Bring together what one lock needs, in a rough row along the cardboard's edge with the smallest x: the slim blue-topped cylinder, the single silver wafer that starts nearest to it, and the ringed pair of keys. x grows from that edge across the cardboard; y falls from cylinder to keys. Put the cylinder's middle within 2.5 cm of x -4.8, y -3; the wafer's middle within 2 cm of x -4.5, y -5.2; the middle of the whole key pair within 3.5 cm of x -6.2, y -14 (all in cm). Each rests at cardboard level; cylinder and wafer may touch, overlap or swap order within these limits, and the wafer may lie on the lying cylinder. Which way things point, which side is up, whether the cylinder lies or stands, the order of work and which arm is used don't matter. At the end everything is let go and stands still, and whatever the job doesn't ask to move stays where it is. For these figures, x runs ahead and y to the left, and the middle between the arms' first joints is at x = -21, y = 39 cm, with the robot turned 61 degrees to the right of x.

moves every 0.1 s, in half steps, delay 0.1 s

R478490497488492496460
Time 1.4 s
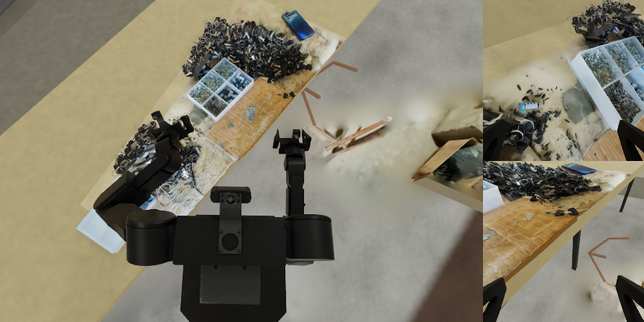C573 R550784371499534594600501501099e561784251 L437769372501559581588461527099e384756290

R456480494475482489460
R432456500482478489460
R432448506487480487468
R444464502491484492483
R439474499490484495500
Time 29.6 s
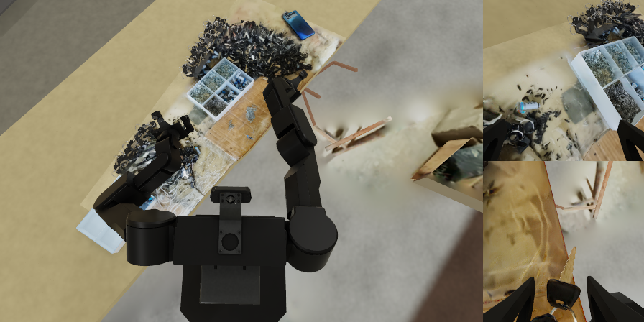C573 R558798420542585533561500421046e553730341 L437769372501559581588461527099e384756290

hold
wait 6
R502502499500500500473
R502502499500500500473
R501502497500500500485
R498502501500498500492
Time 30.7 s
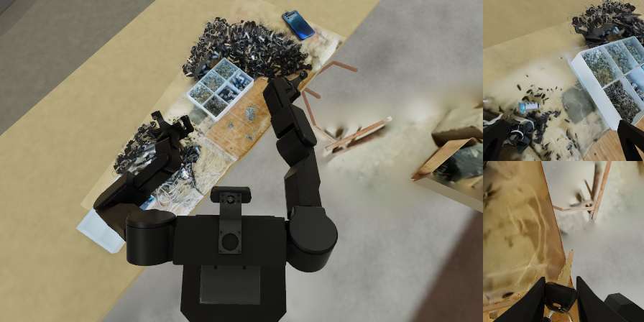C573 R558798420543584533560500420027e553730340 L437769372501559581588461527099e384756290

R499502498500500500492
R497502499500498500492
R498492501
R500484500
R489472493500484500490
R477462489502466499490
R468462479507456496490
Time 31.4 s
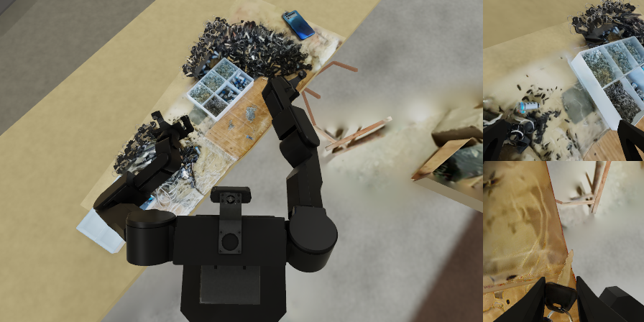C573 R555796418538587532565499424027e556731339 L437769372501559581588461527099e384756290

R463460472509458495490
R466468488508472497490
R458478480506472498490
R458482468503466497490
R473486475505474496490
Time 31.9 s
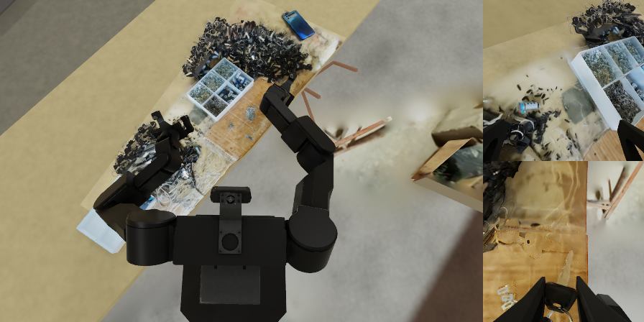C573 R544792411528586542583501444027e569735335 L437769372501559581588461527099e384756290

R478490473505476496490e532512481
R465492465503468497490
R473498469502476499490
R478500472501478497490
R479498475501476497490
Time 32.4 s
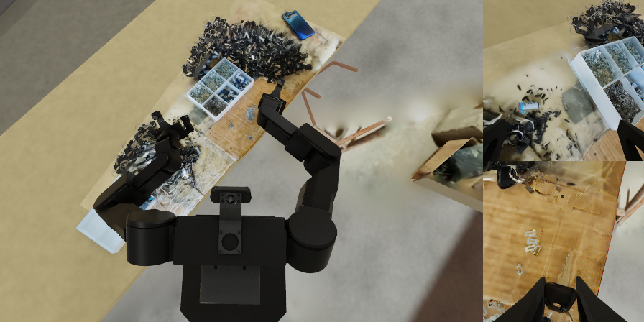C573 R534791404518585549593501463027e574737331 L437769372501559581588461527099e384756290

R479502469501476497490
R493502479501486497490
R497506484503484497490
R501508489503482495490
R506512485501484496490
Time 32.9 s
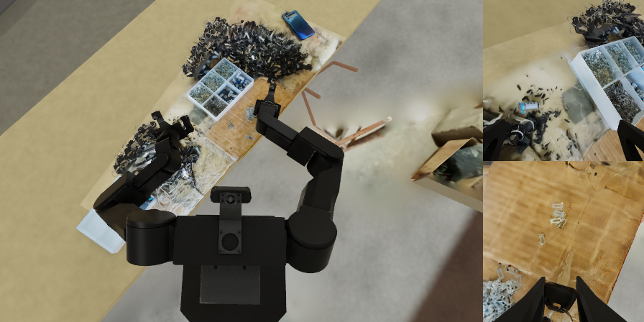C573 R528793399509586551598502479027e576738330 L437769372501559581588461527099e384756290

R507508489503486495490
R508504491503488497490
R511508494503492497490
R515512495
R516508497
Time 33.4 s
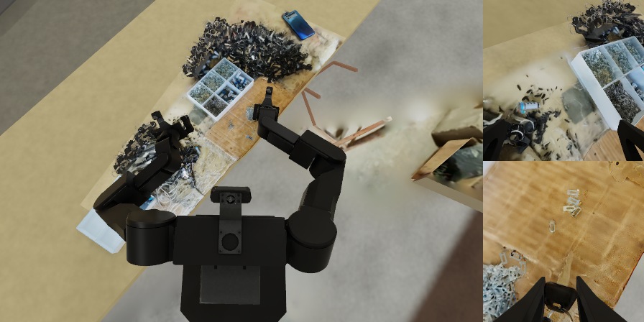C573 R525796397504585552599502488027e578740328 L437769372501559581588461527099e384756290

R517504501
R516500503
R518502502
R517502501
R517502501
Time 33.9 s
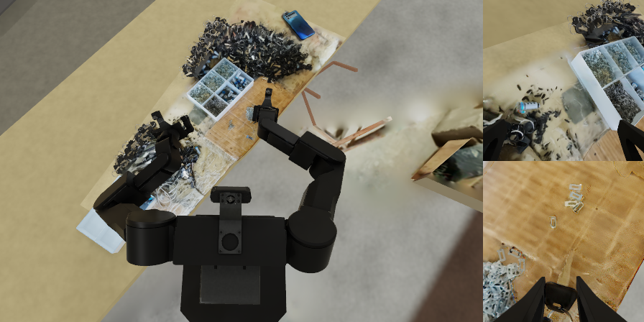C573 R525797397504585553599502489027e578740328 L437769372501559581588461527099e384756290

R517502501
R517502501
R517502501
R517500501
R515500499
R508500499
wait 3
R499500498499500498517
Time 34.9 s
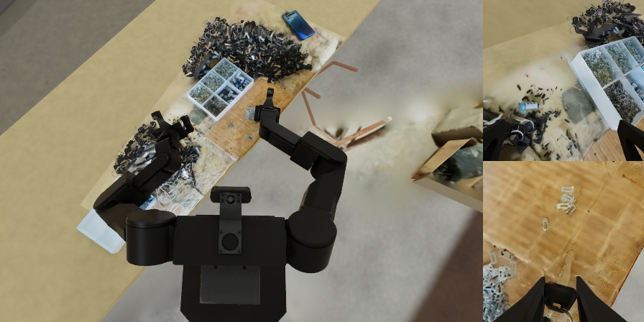C573 R527797397505585553599501489027e579740327 L437769372501559581588461527099e384756290

R500500500499500498517
R500500500498500501513
hold
R503498503
R503498503
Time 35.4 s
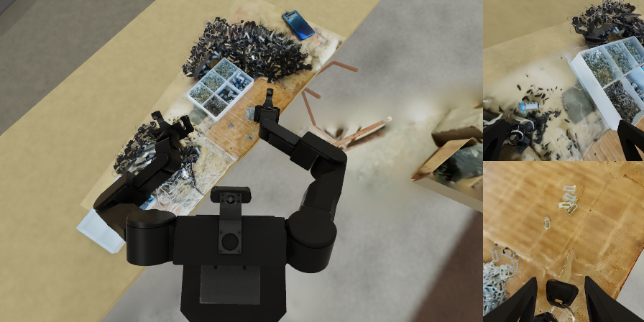C573 R527797397505584553599501490043e580740327 L437769372501559581588461527099e384756290

R503498503
R503488503
R503476503
R509450501502488499500
R511424501504474501500
R528400497507468502500
R532396489507464502500
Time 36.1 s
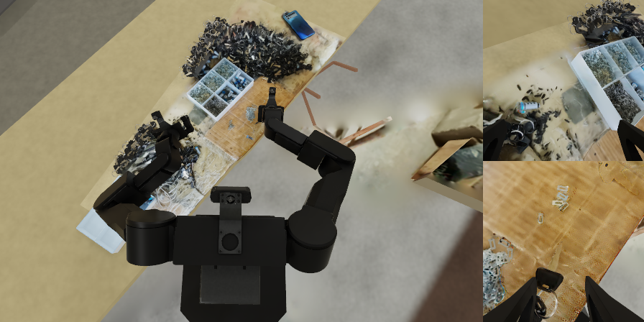C573 R531790394501586551600499499043e586735327 L437769372501559581588461527099e384756290

R518432490507476502500
R499466498505492503500
R472486499501494504500
R471486501503494503500
R471486501503494503500
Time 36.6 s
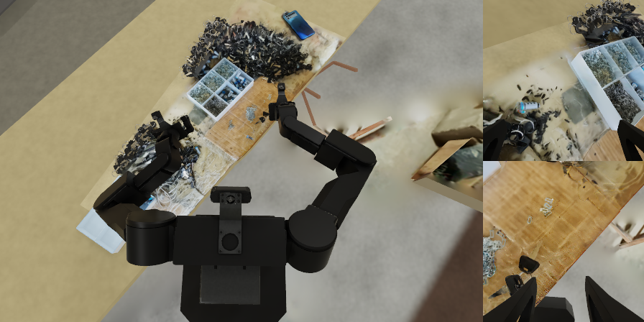C573 R538782393496585552600498509043e597727323 L437769372501559581588461527099e384756290

R471486501503494503500
R475486502
R485488505
R495492504
hold
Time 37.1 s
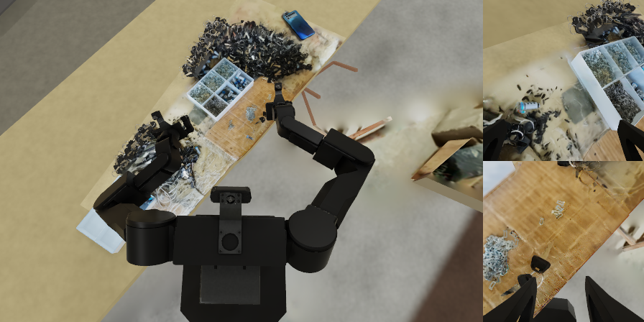C573 R535780393494585553599500512043e596727324 L437769372501559581588461527099e384756290

hold
hold
hold
hold
hold
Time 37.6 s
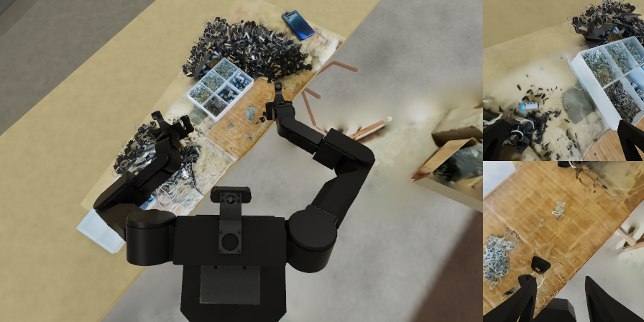C573 R534780393494585553599500512043e596727324 L437769372501559581588461527099e384756290

hold
hold
hold
hold
hold
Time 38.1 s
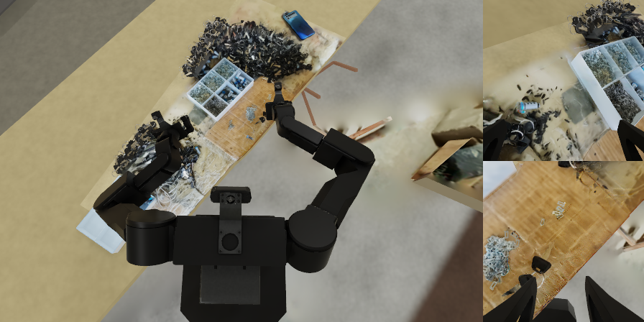C573 R534780393494585553599500512043e596727324 L437769372501559581588461527099e384756290

hold
hold
hold
hold
hold
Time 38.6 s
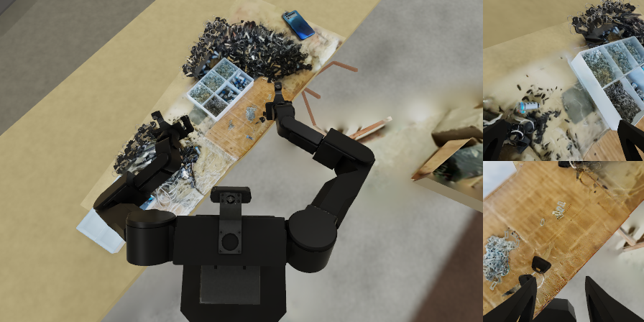C573 R534780393494585553599500512043e596727324 L437769372501559581588461527099e384756290

done
